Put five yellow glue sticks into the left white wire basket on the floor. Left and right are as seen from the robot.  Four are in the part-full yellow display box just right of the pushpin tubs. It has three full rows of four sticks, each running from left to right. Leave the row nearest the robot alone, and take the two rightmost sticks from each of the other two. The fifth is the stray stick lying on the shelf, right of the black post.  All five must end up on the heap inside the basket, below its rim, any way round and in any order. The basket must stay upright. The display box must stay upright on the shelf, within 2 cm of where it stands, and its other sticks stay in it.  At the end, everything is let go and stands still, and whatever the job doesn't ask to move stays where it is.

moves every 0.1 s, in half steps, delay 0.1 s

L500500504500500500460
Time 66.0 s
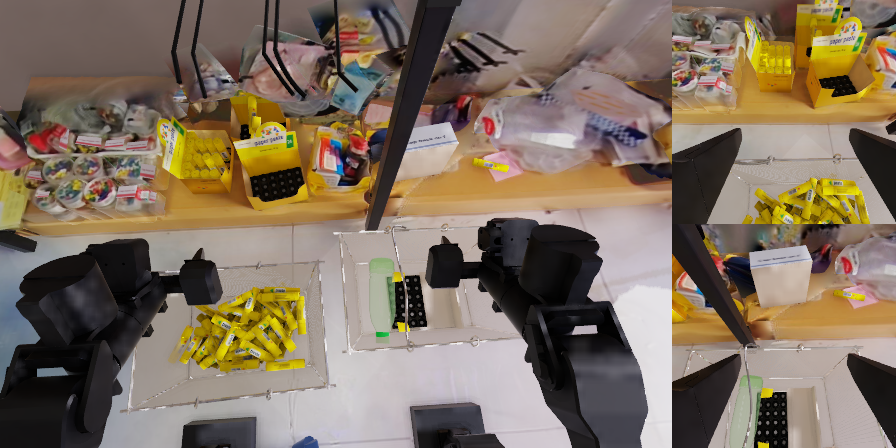C569 R554624293495567574600503504086 L434620286497566575600499505086

L499500507500500500460
L498500510500500500460
L499498507500500500475
hold
hold
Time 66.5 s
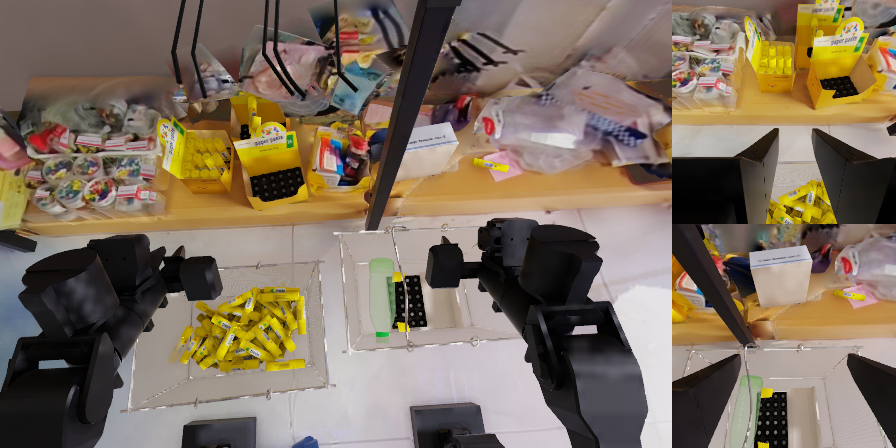C569 R554624293495567574600503504086 L433620287497566575600498505022

hold
hold
L499500507
L498500523500498500500
L495500547498496501500
L496504572498496501500
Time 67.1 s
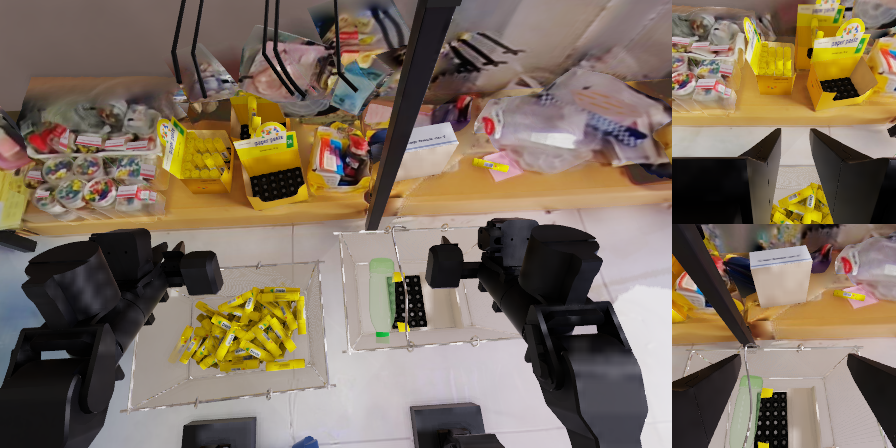C569 R554624293495567574600503504086 L433620292497566575600499505022

L494510593496494502500
L494522606496494502500
L494530615497492504500
L495544622497492504500
L496556621496492505500
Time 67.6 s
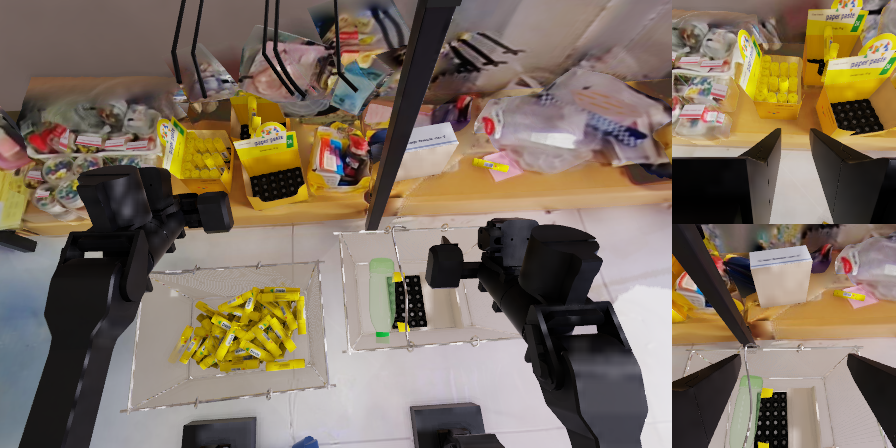C569 R554624293495567574600503504086 L432628319491569572599502511022

L497564614496494505500
L499570604497494504500
L501568589498494501500
L501562572498494501500
L502550553
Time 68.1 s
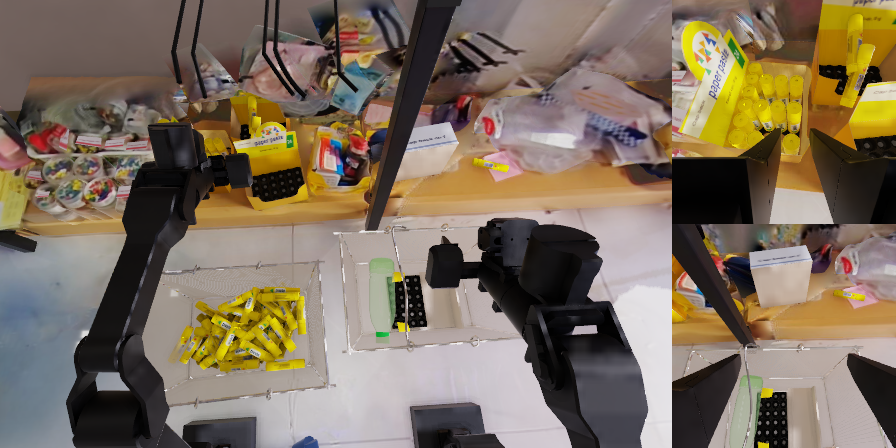C569 R554624293495567574600503504086 L432646342486571569599505516022

L502528530
L500510513
hold
hold
hold
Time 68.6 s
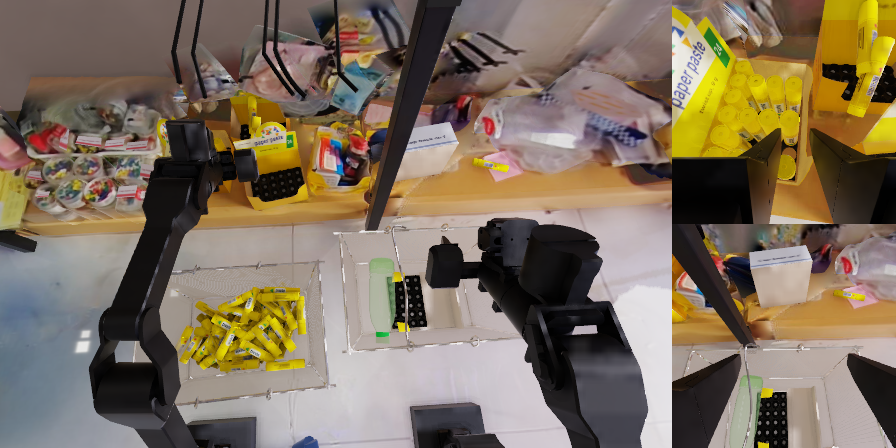C569 R554624293495567574600503504086 L432650346485571569599505516022

hold
L498504505
L496510509500498500500
L495512512
L495514512
L494510514
L495506516
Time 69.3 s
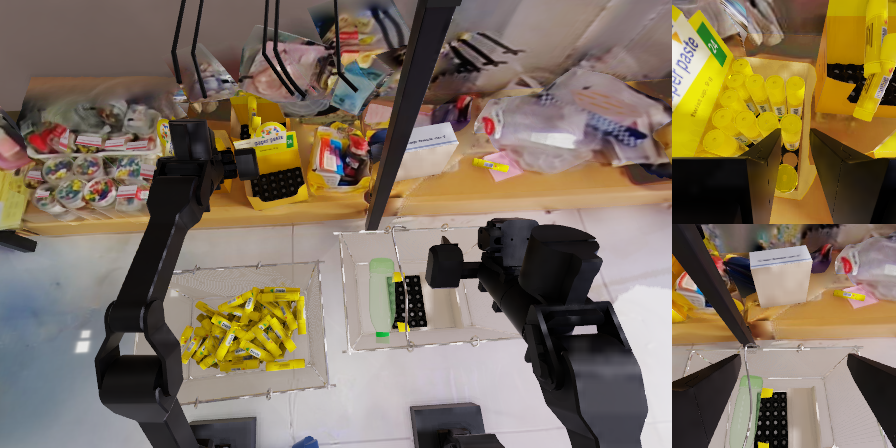C569 R554624293495567574600503504086 L431653349484571568598505517022

L501504515
L505504511
L501502506498500501495
L496502502498500501495
L497500499500500500494
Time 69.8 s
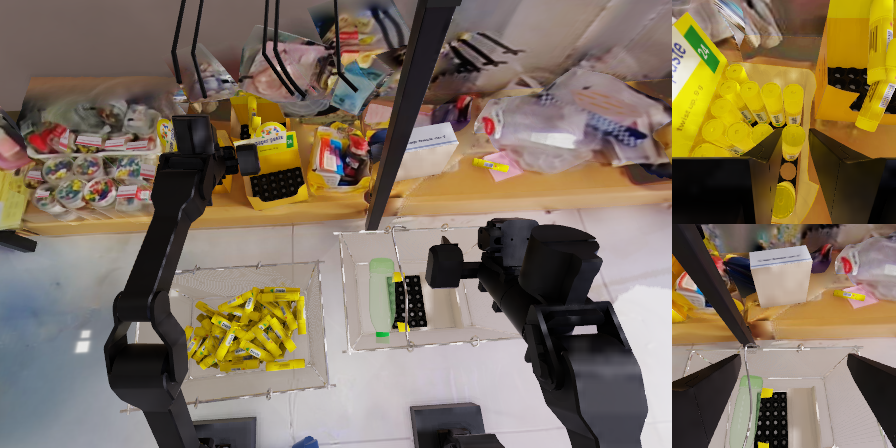C569 R554624293495567574600503504086 L432653351484572568598505517016

L497500499500498500494
L499502498500500500495
L497498499500500500494
L500500500500500500495
L500500500501500502495
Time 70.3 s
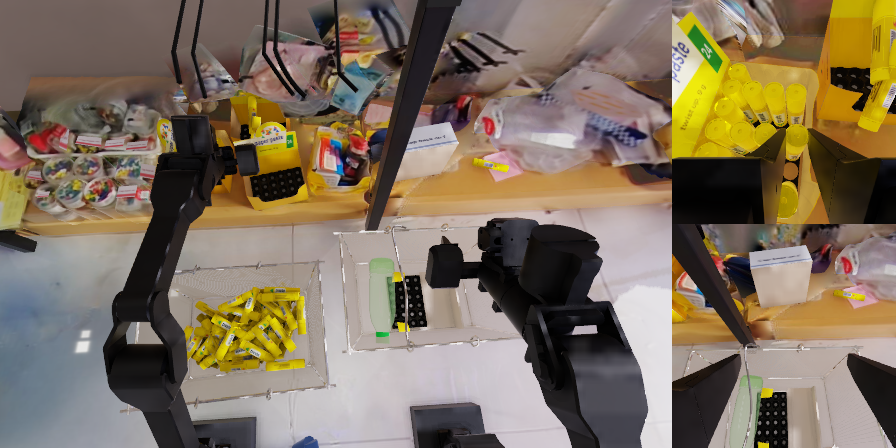C569 R554624293495567574600503504086 L431653351484572568598505518015

L500500491501500502507
L500500482
L500498478
L502498477
L503486487
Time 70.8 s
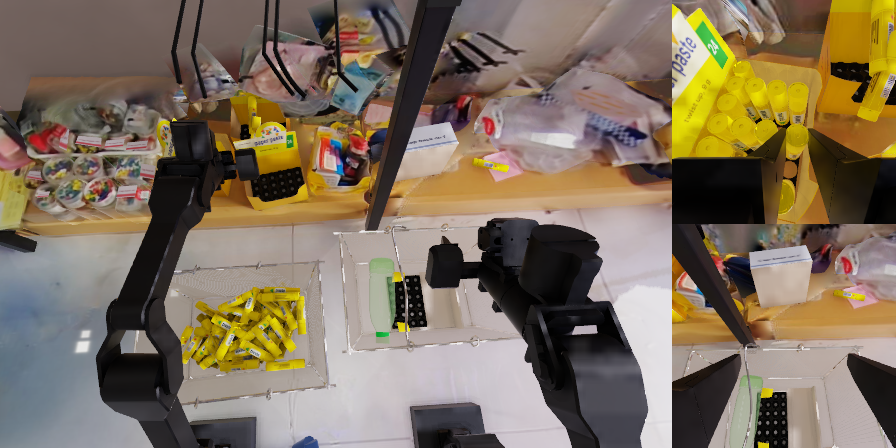C569 R554624293495567574600503504086 L431653347484571568598506518015

L500472500
L503442489506500499500
L502420472513500500500
L503398462521500501500
L502388461523500502500
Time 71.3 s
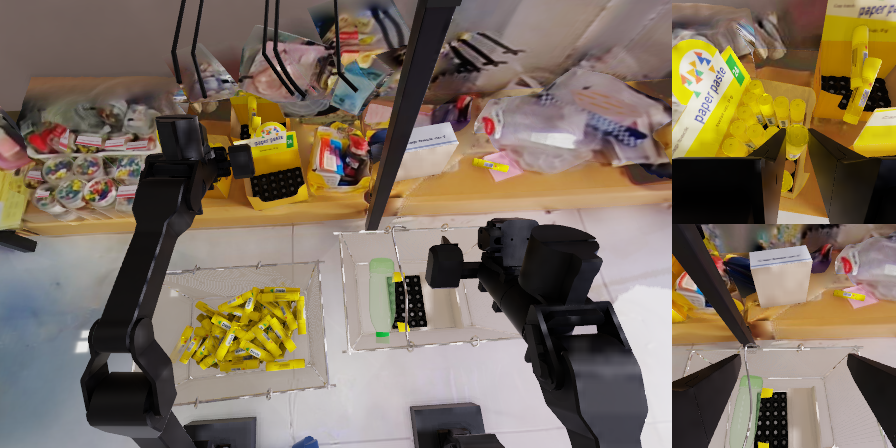C569 R554624293495567574600503504086 L432638343484566574598504518015

L506406436507500501500
L505428412490500498500
L505436399483500497500
L506438401485502497500
L505434399486502498500
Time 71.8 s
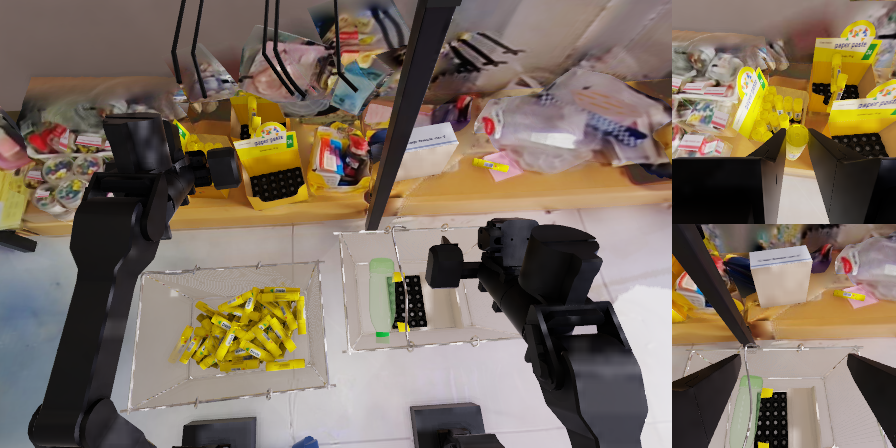C569 R554624293495567574600503504086 L433617323484569571598505517015

L505436399485502497500
L505436399485500497500
L505438399485500497500
L503462440490500498500
L501486479
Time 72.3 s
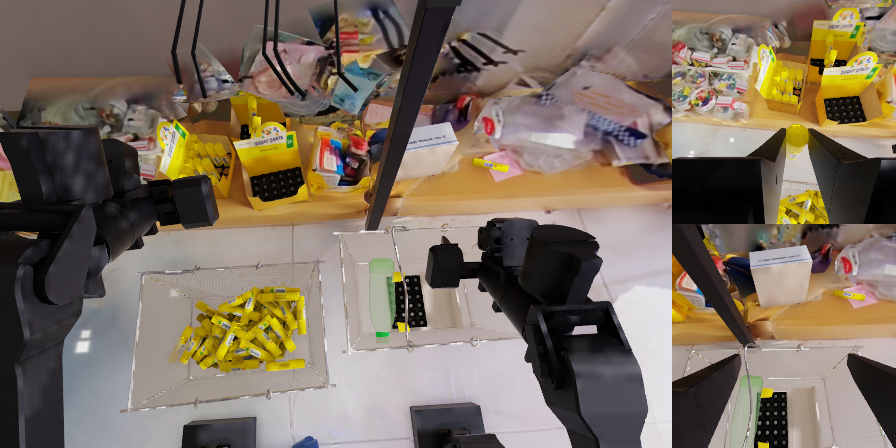C569 R554624293495567574600503504086 L434601300487577562599504516015

hold
L499502503
hold
hold
hold
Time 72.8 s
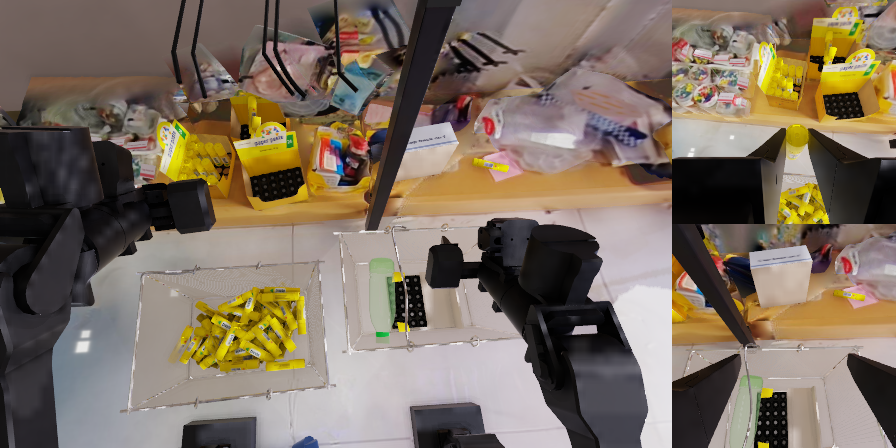C569 R554624293495567574600503504086 L434601301487577562599504516015

hold
L500506500
L500524500494502501500
L499546498487502500500
L499570494479502499500
L496590488474502498500
L497606481470504498500
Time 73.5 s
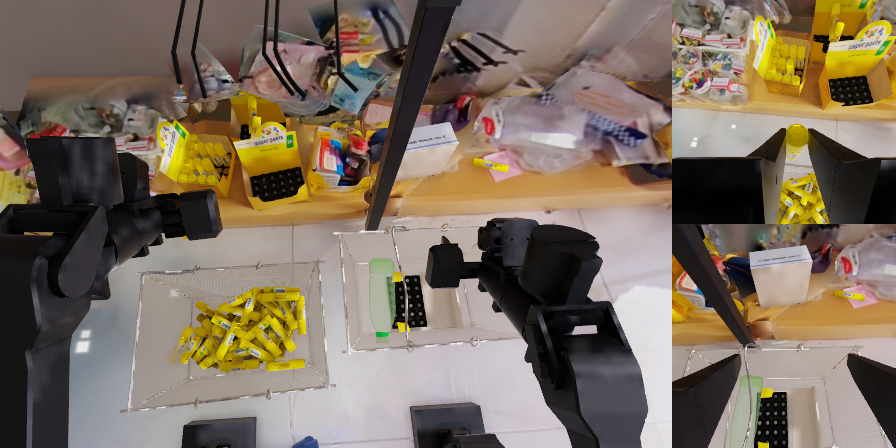C569 R554624293495567574600503504086 L433614299488585552599506514015

L496618471467504497500
L495626460464504496500
L498630447463504494500
L499632436462504495500
L500628426463504494500
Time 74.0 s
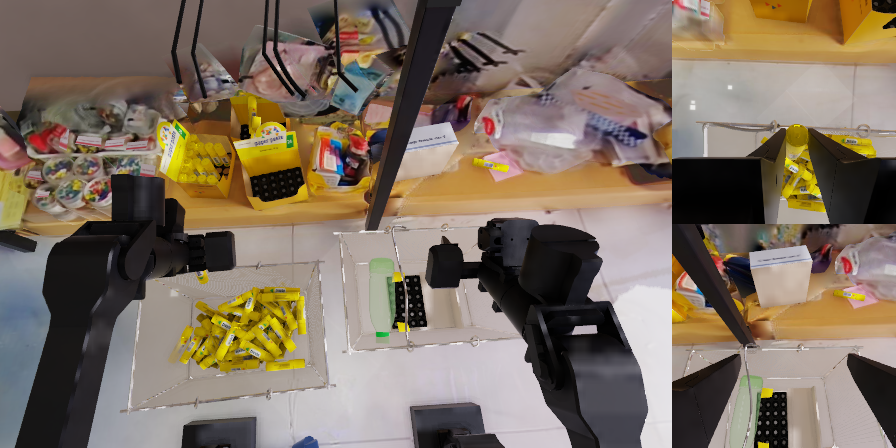C569 R554624293495567574600503504086 L432645287493597523599505510015

L501618419465502493500
L503606413465502493500
L506594414467500492500
L504578419474500493500
L506560432479500495500
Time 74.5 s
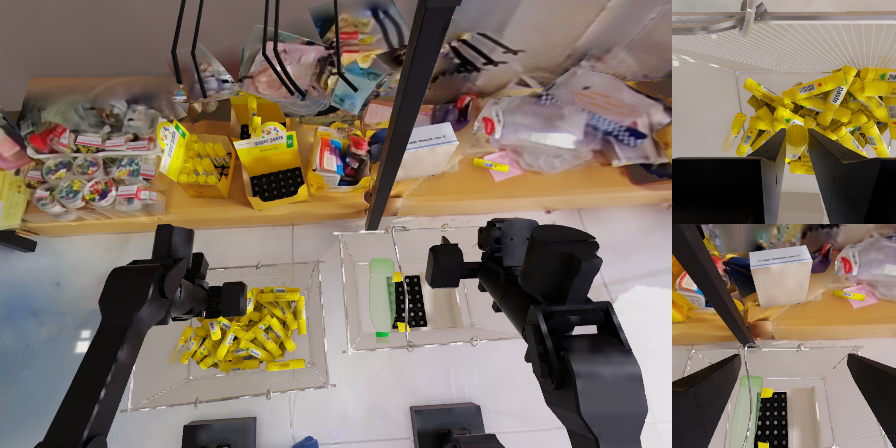C569 R554624293495567574600503504086 L433672264499600493600501508015

L503544449484500495500
L502526470489502497500
L501508488
hold
hold
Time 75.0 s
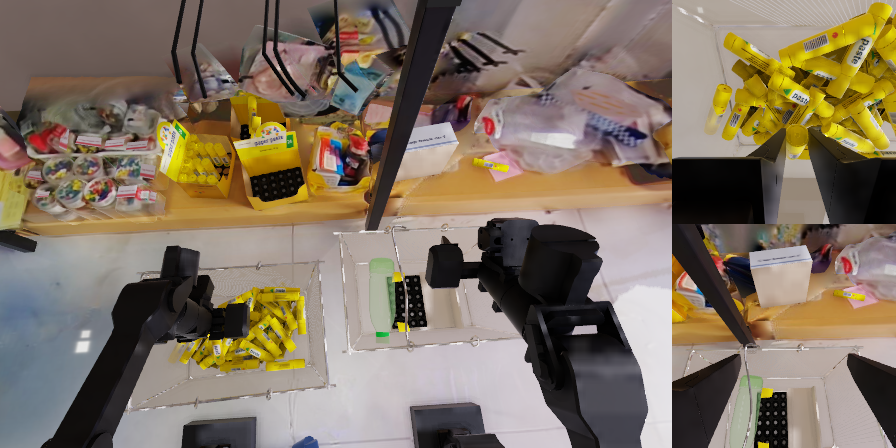C569 R554624293495567574600503504086 L433676259501599487600499508015

hold
hold
L499500498500500500514
L500500500500500500509
hold
hold
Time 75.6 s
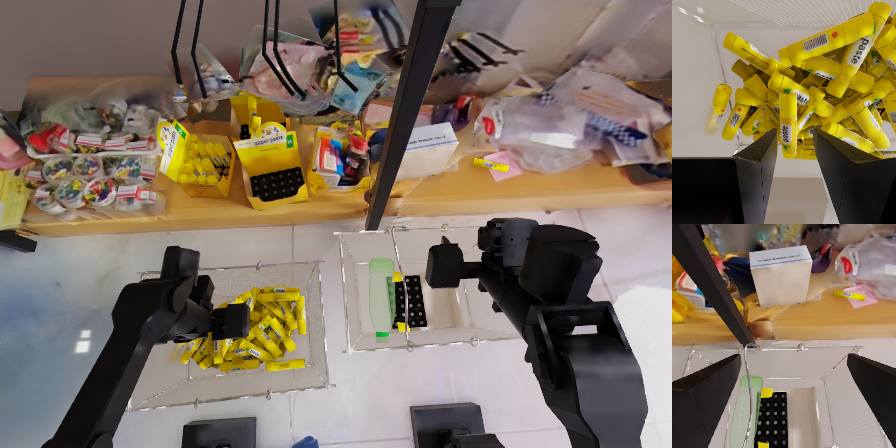C569 R554624293495567574600503504086 L434676259501599488600499507019

hold
hold
hold
hold
L500470500517498503500
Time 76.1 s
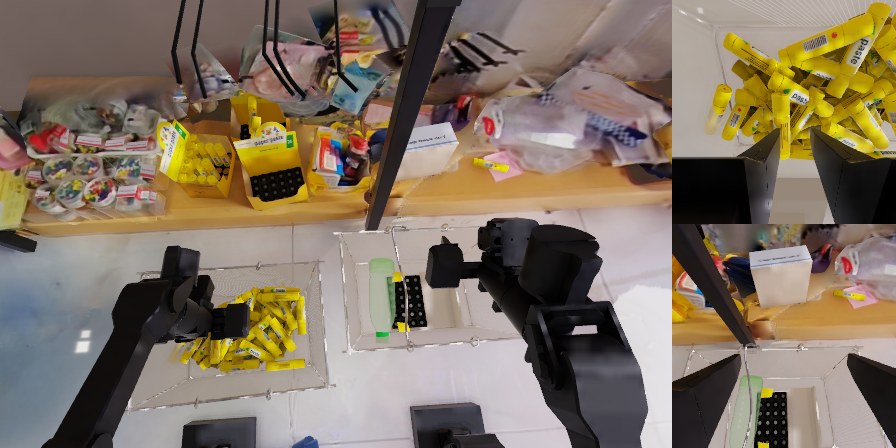C569 R554624293495567574600503504086 L434676259501599488600499507023

L499440503534498505500
L499426503541498506500
L499426503541500506500
L499456503525500505500
L500486500508500503500
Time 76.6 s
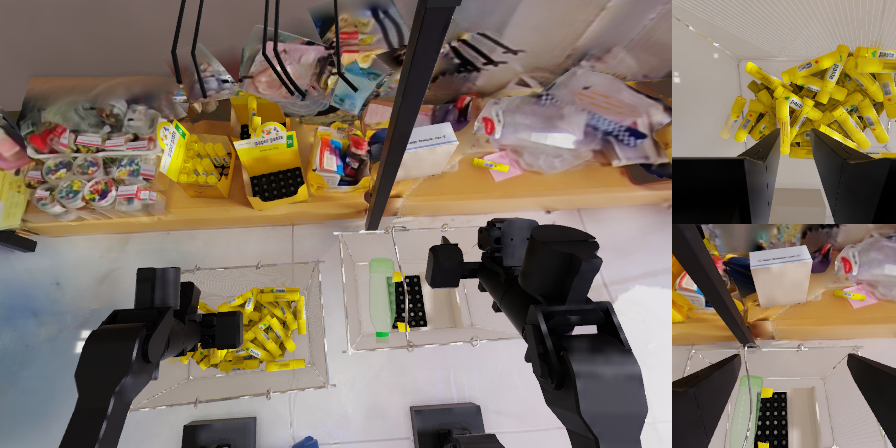C569 R554624293495567574600503504086 L433661260497599517600501508023

hold
hold
hold
L499498512
L496488545508500503500
L492476590520500503500
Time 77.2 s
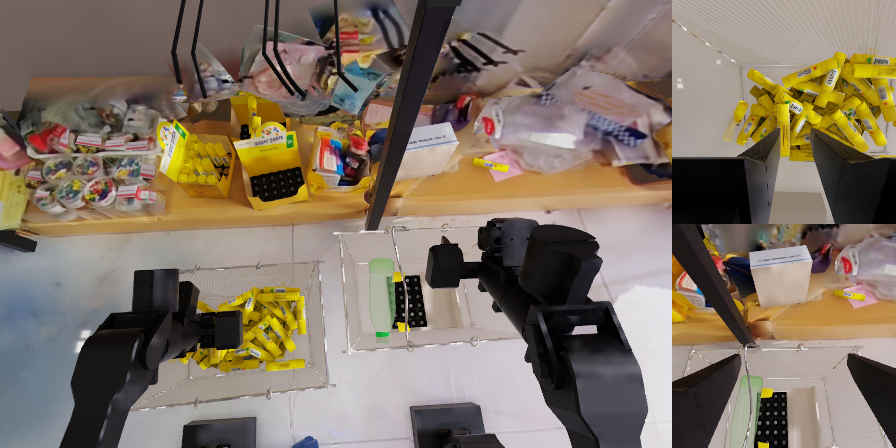C569 R554624293495567574600503504086 L433660263497598518600502508023

L488464632529498503500
L485460665533500503500
L483458683537500506500
L481460692539498507500
L483462691539498507500
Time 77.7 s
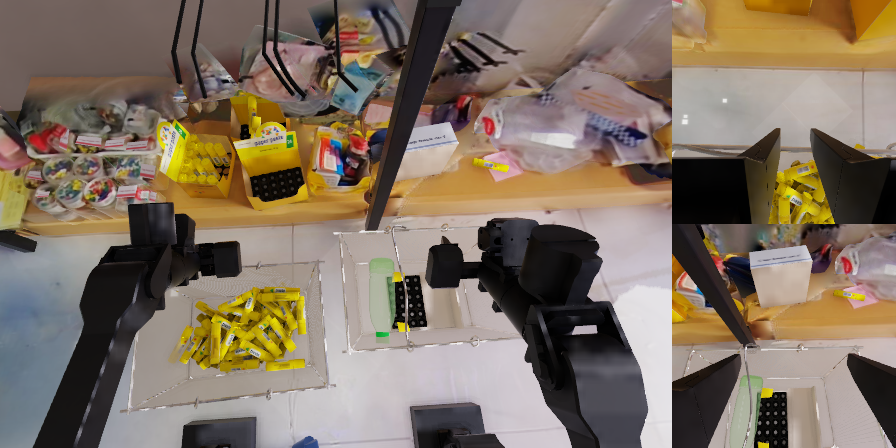C569 R554624293495567574600503504086 L430652304493589545600503509023

L483470677539498507500
L486476658535498507500
L488484630530498505500
L491488597522500504500
L495496556514500502500
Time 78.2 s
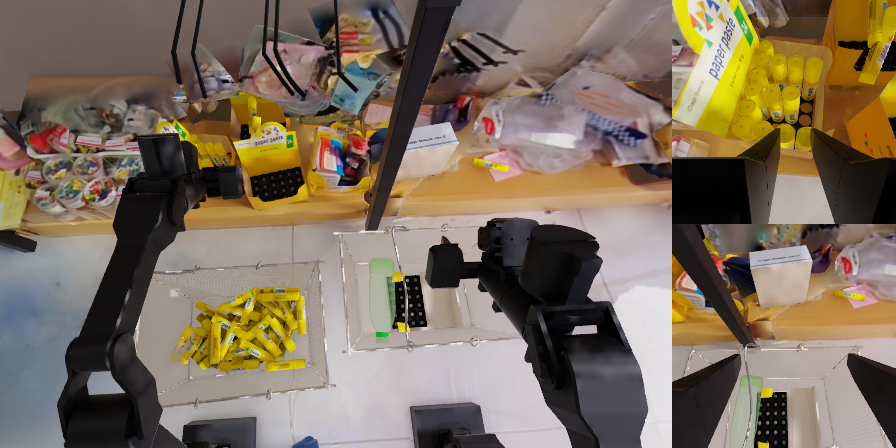C569 R554624293495567574600503504086 L427649340489573567599505512023

L497496521
L497500504
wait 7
L500506504
L500512509
L498518510500502500500
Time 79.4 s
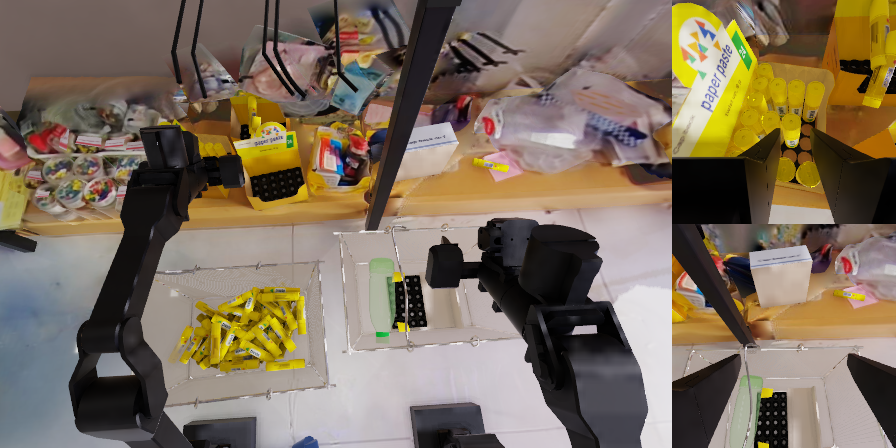C569 R554624293495567574600503504086 L426650344488571569599505512023

L497518511
L496512513
L497508517
L504504516
L507504514
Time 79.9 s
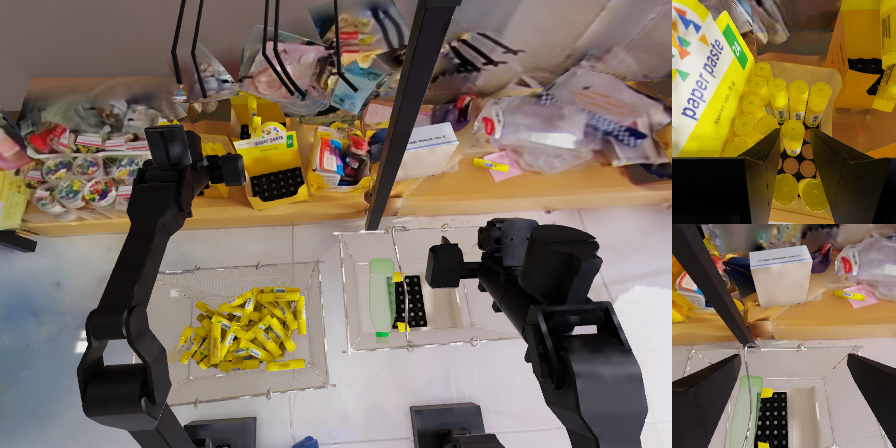C569 R554624293495567574600503504086 L426653347488571569599505512023

L504502507500500500495
L498500501500500500495
L497502499500500500494
L497502499500500500494
L500500500500500500495
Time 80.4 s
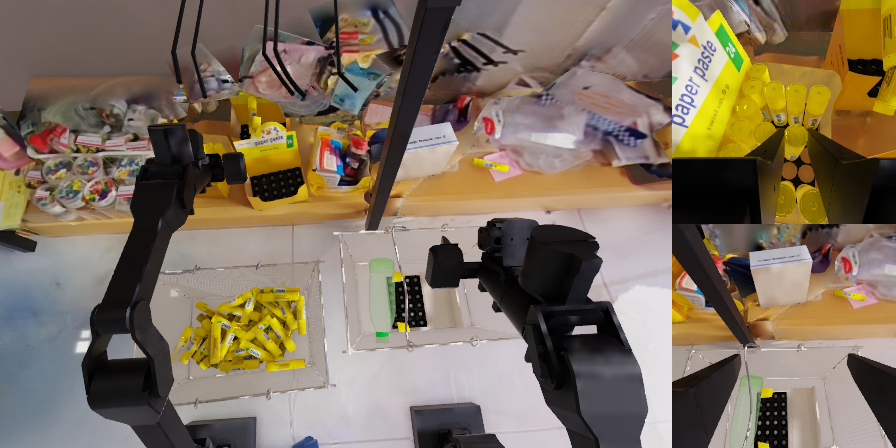C569 R554624293495567574600503504086 L426653348489571569599505511016

L500500500500500500494
L500498500500500500495
L500500500500500500495
L500486500500500500507
L499474498
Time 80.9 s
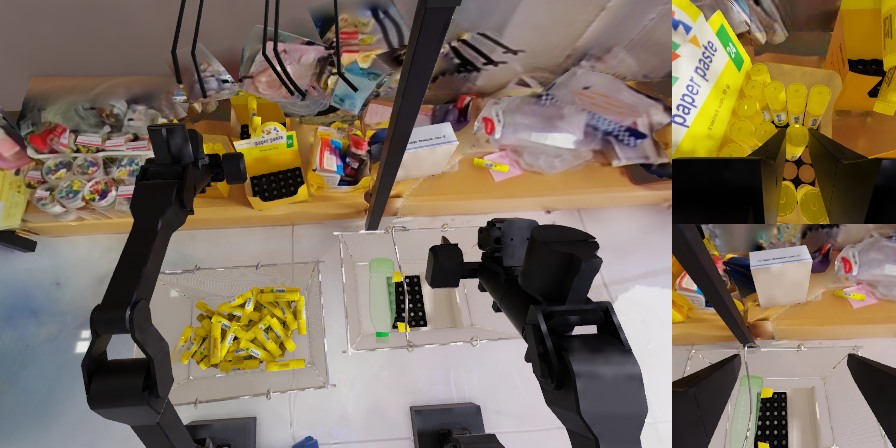C569 R554624293495567574600503504086 L426653348489571569599505511015

L501444484507500501500
L501420470513500500500
L502396463520500499500
L501386462521500498500
L503406436506500499500
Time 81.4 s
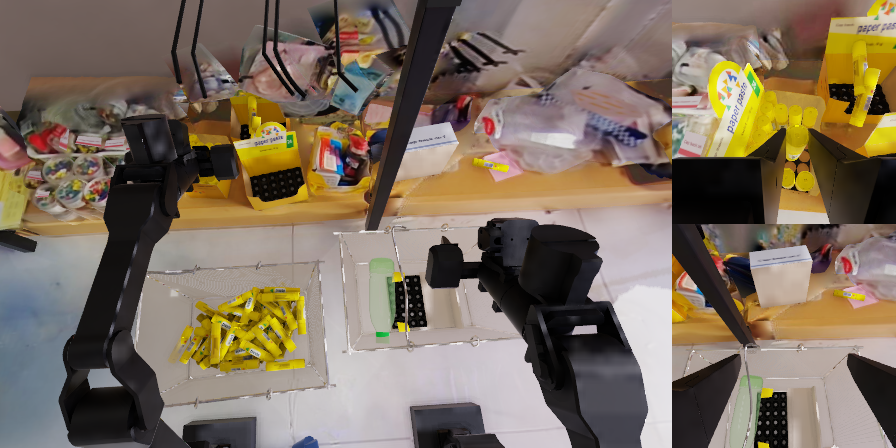C569 R554624293495567574600503504086 L426632342489563577599504512015

L506428411490500498500
L509438399484500499500
L509438399483502497500
L507436400485500497500
L508438402485500497500
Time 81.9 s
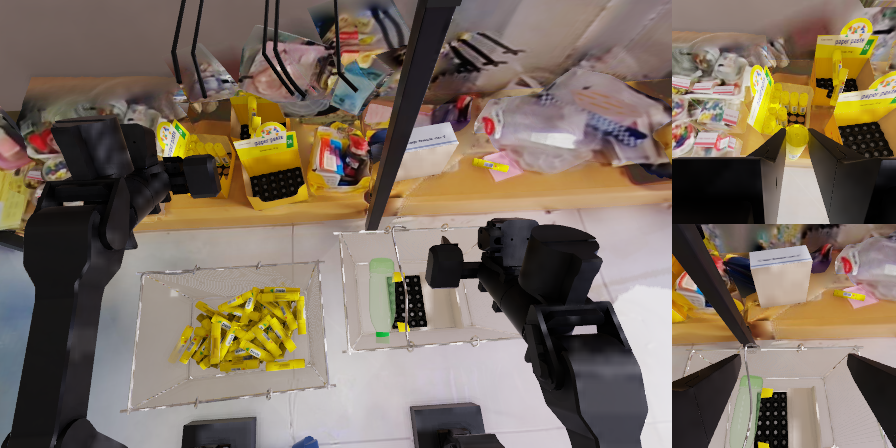C569 R554624293495567574600503504086 L428614318490571570599503511015

L510438401484500499500
L509436399484500499500
L505460439491500500500
L501488479
hold
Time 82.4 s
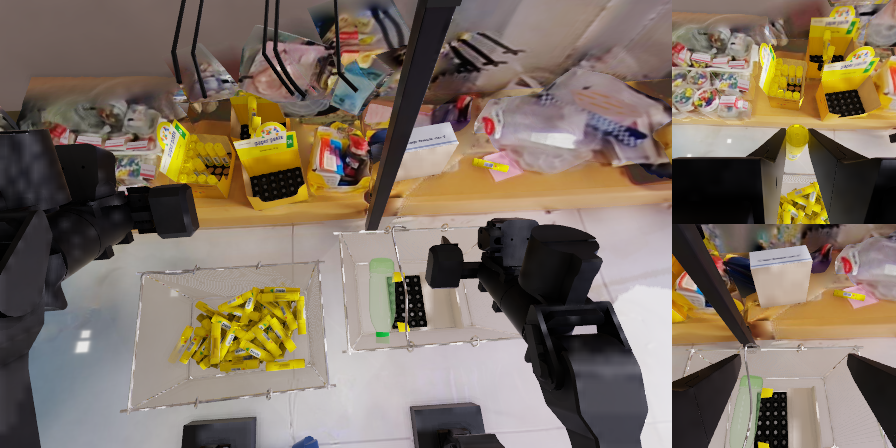C569 R554624293495567574600503504086 L430601301491577563599503510015

hold
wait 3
L500504500499500498500
L503522501495502498500
L506548499486502498500
L509570495480502497500
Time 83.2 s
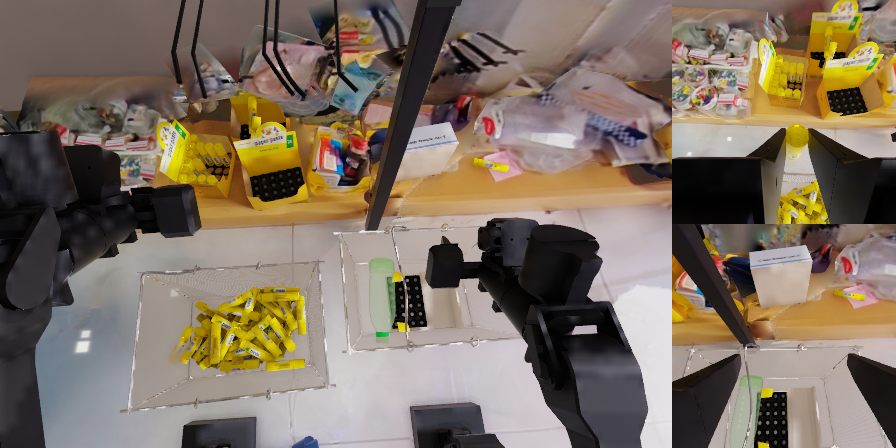C569 R554624293495567574600503504086 L430606301492580560599503510015

L512590489475500495500
L515608481470500495500
L516618469466502495500
L518626460463502494500
L518630448463502494500
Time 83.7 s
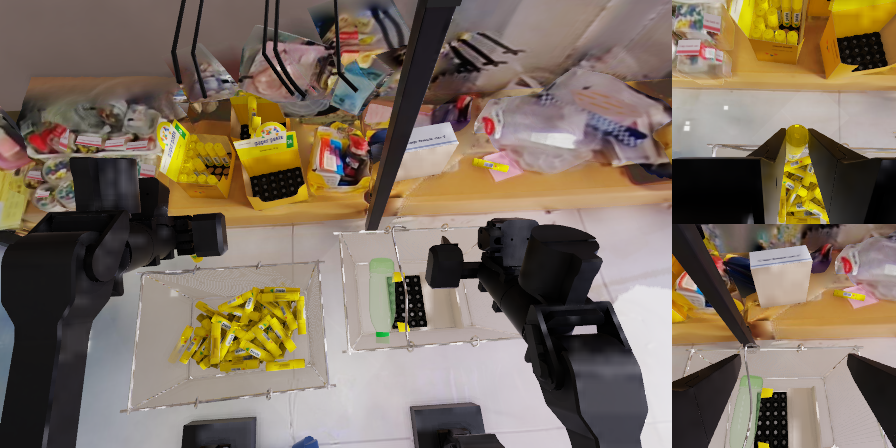C569 R554624293495567574600503504086 L433633294496593536600502508015

L518630435462502495500
L517626424462502497500
L516618418462500497500
L515608414464500496500
L513594415469500496500
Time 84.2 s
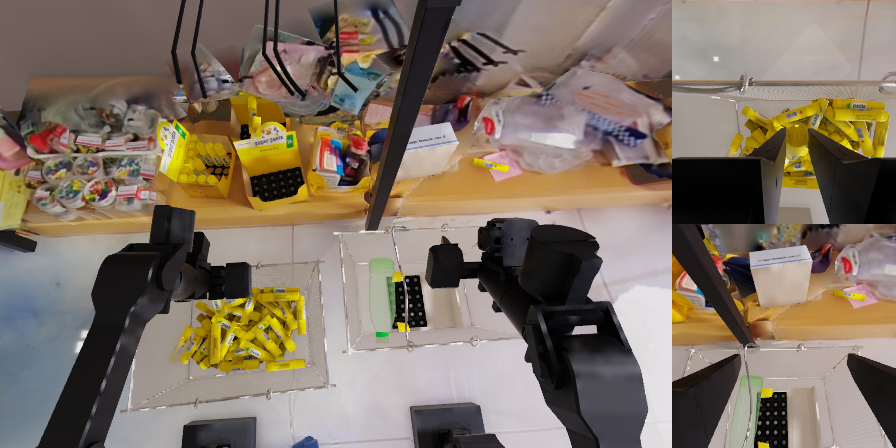C569 R554624293495567574600503504086 L438662275499600505600501507015

L510578419472500498500
L508562431477500498500
L505544448484500499500
L502524470491500500500
L503508487
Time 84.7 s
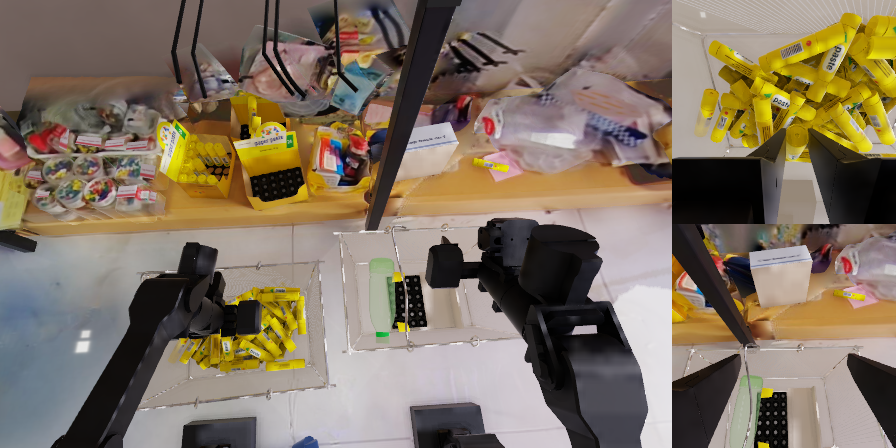C569 R554624293495567574600503504086 L439675260500599488600501507015

hold
hold
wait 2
L500500500500498500514
L500500500500500500512
L500500500499500498506
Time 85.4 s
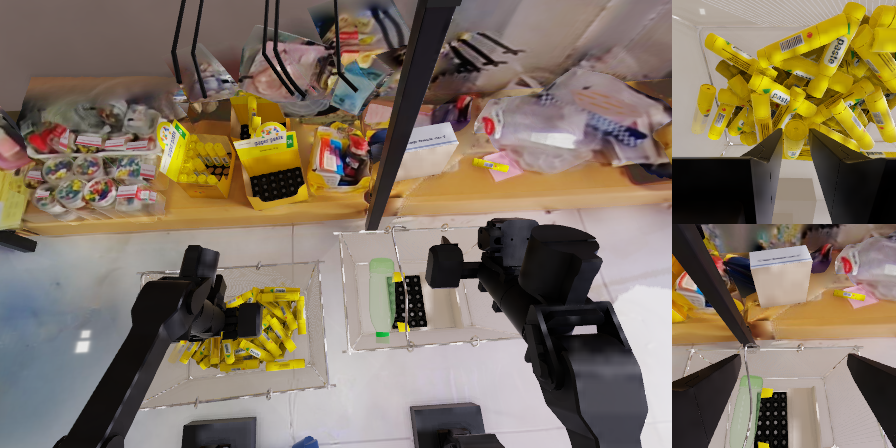C569 R554624293495567574600503504086 L439676259500599488600501508030

hold
hold
hold
hold
hold
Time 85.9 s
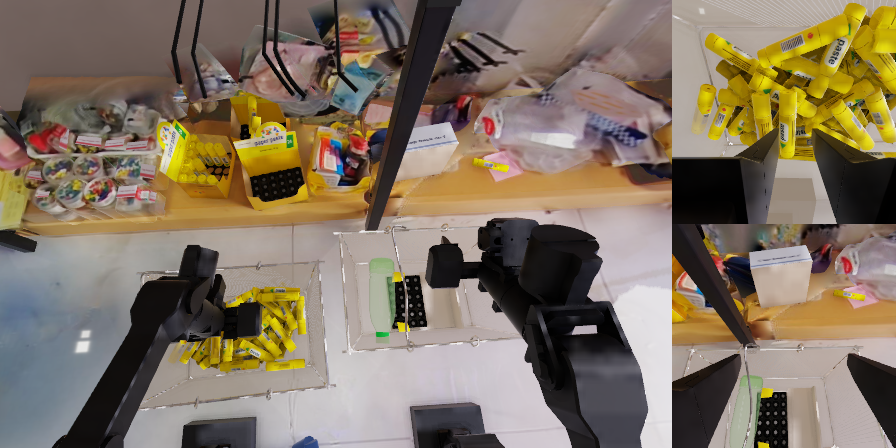C569 R554624293495567574600503504086 L439675260500599489600501507026

L500460500514510502500
L501420502527520504500
L500400504532526506500
L499400503532526506500
L498440501520516503500
L498480501506504504500
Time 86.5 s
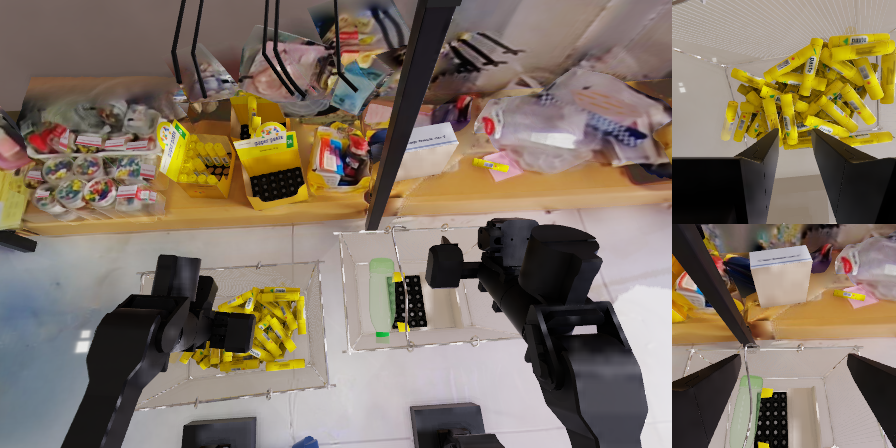C569 R554624293495567574600503504086 L439656260498599511599504489026

hold
hold
hold
hold
L500496509502502499500
L502490535507506496500
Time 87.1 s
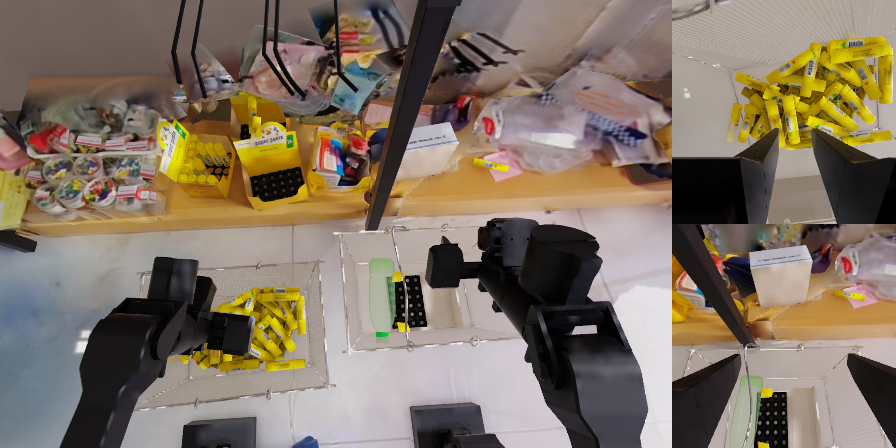C569 R554624293495567574600503504086 L439656261497599511599504490026

L504482570513512495500
L504474606521516496500
L501470634525520496500
L497468657529524499500
L495468671534526501500
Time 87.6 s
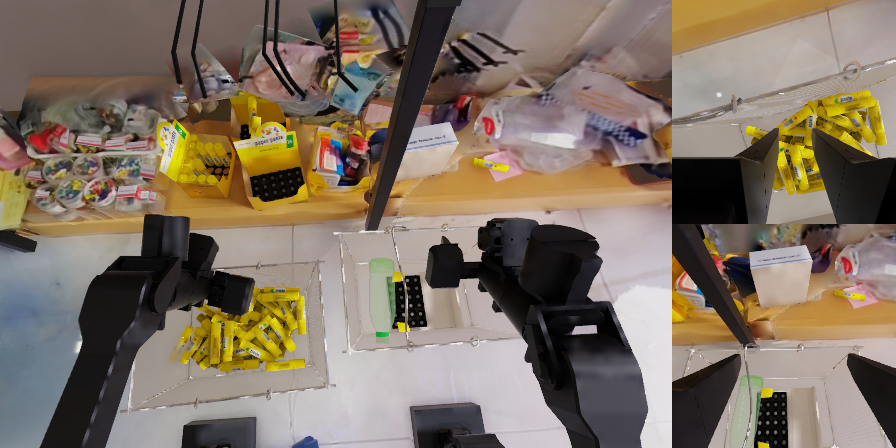C569 R554624293495567574600503504086 L439650288503596528597504476026

L490470678537526502500
L484474676538528505500
L479480670538528508500
L477486658537526510500
L477490640535524511500
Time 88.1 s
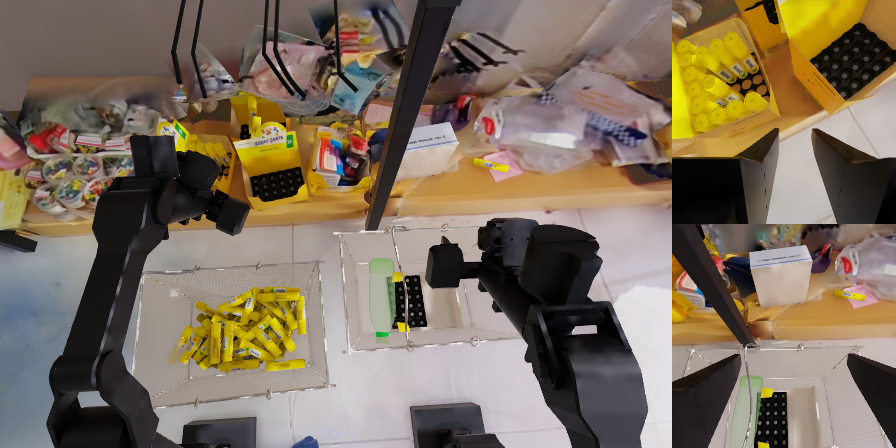C569 R554624293495567574600503504086 L435647332510583555589518457026

L475494618530520511500
L478498594526518511500
L483500565521512510500
L490500539512508505500
L497500515
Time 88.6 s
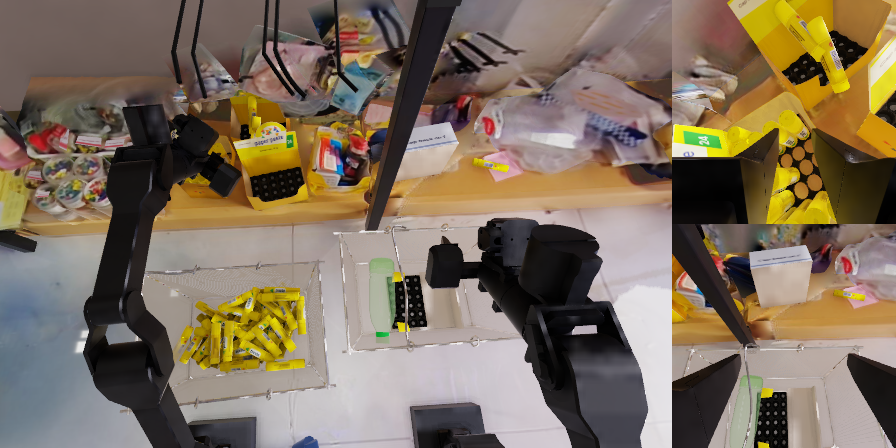C569 R554624293495567574600503504086 L431647353512571569580534451026

L500498504
hold
hold
hold
hold
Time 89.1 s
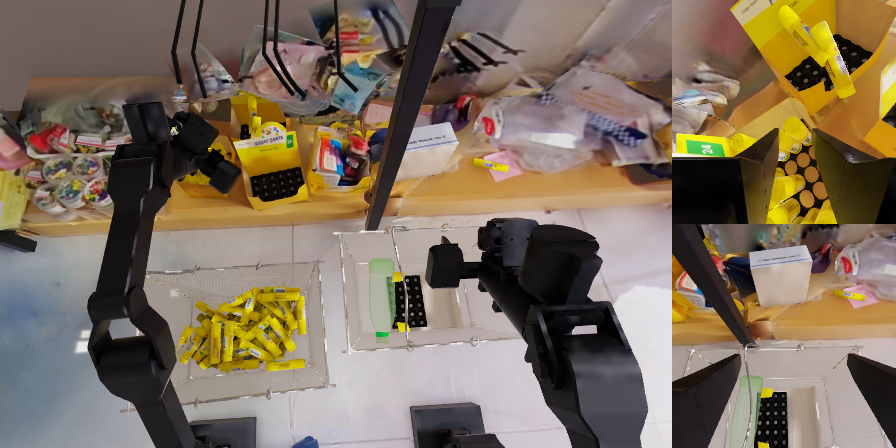C569 R554624293495567574600503504086 L431647354513571569580534451026

L503504505502500499500
L505510513
L504508512
L504506512504500498500
L501506511
L504508512
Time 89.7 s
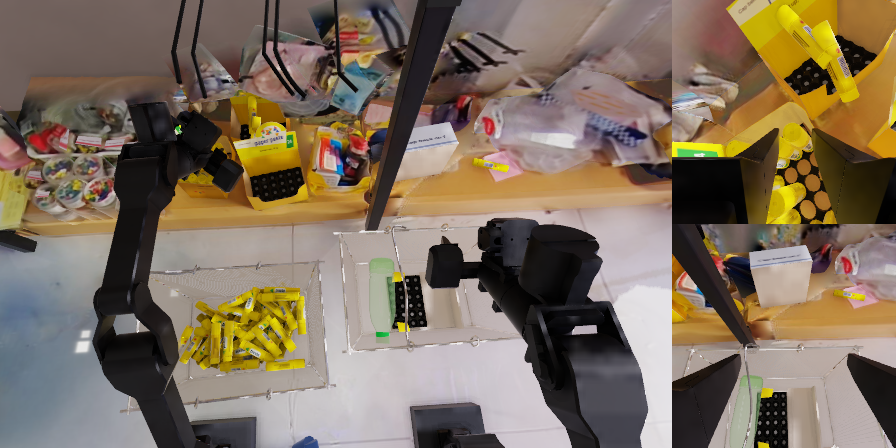C569 R554624293495567574600503504086 L432649357513569571580534451026

L502502508
L501504506502500499500
L502506508
L502506508502498499500
L502502508
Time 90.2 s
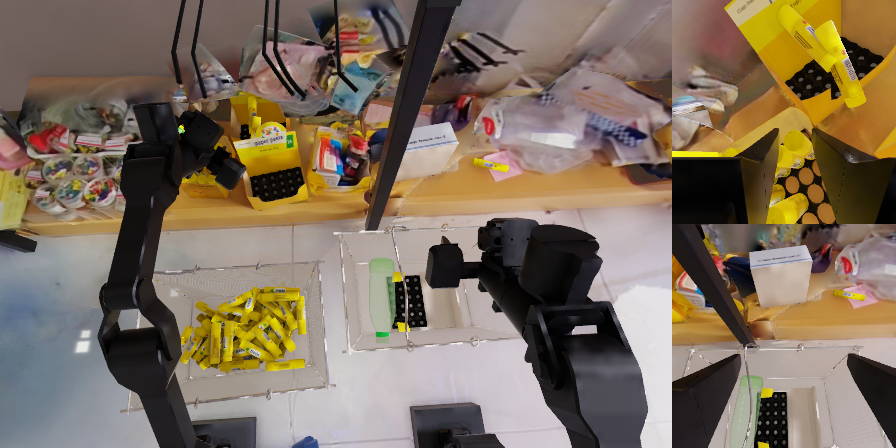C569 R554624293495567574600503504086 L432651358514569571580534452026

L501504506501498497500
L499506507
L497510504
L496510502
L498508501498502501500
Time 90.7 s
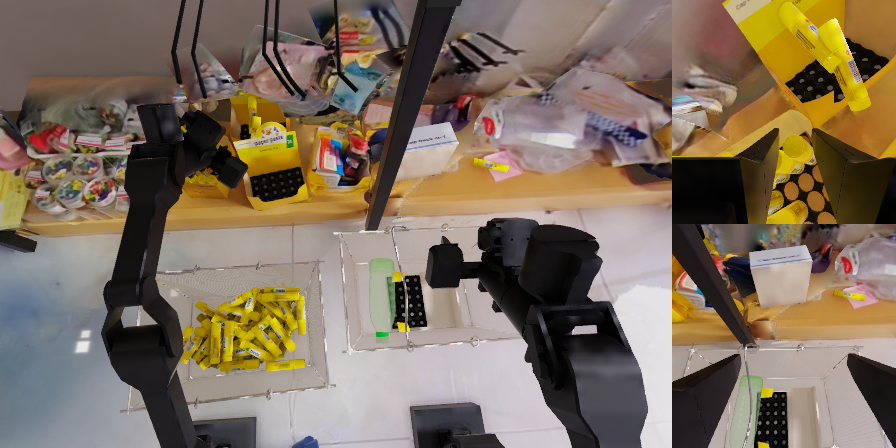C569 R554624293495567574600503504086 L432652360514568572581534452026

L501504497
L500502496498500501500
L504504494496500502500
L503502492497502504500
L502502495
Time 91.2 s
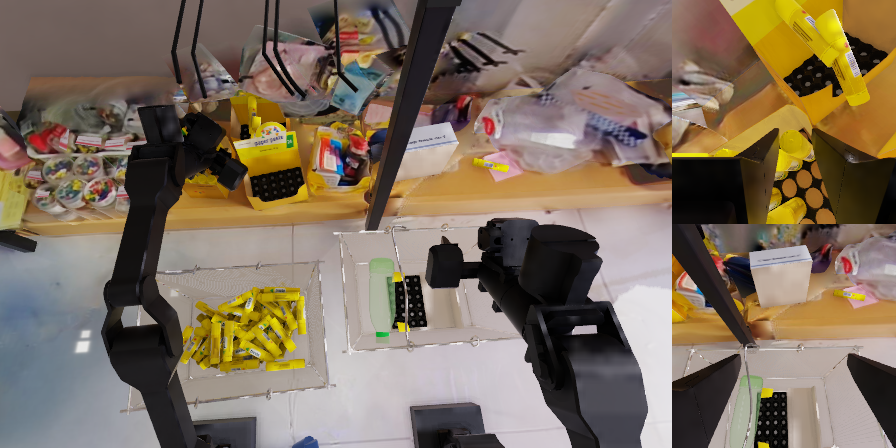C569 R554624293495567574600503504086 L432653358513570570580534451026

hold
hold
hold
L498498501500500500495
L498498501500500500495
L496498502500498500494
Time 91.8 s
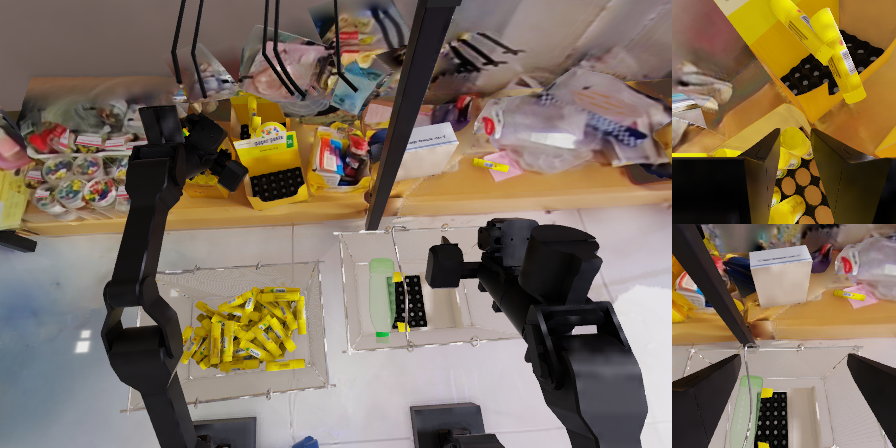C569 R554624293495567574600503504086 L432653358514570570580534450020

L498500501500500500494
L500502500498500501495
L500502500498500501494
L501500502500500500495
L498500501500500500495
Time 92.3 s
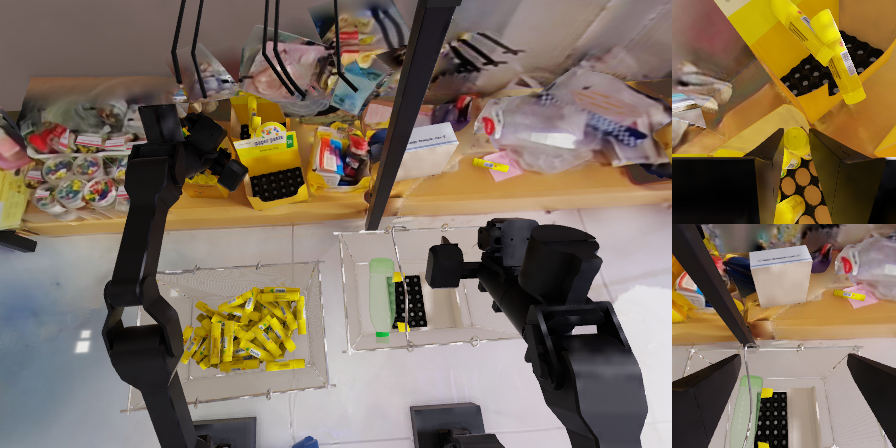C569 R554624293495567574600503504086 L432653358514570570580534450018

L496492497502500495507
L498486496501500488500
L498480492500500487500
L500474491500500487500
L497452463498500487500
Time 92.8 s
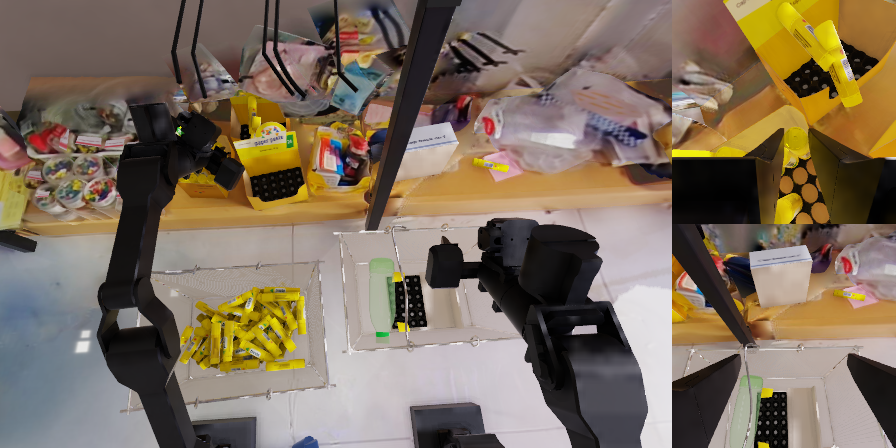C569 R554624293495567574600503504086 L432650357519569570582528451017

L492430437495502487500
L494428440500502491500
L497436459506500495500
L502446470510500497500
L502444470510500497500
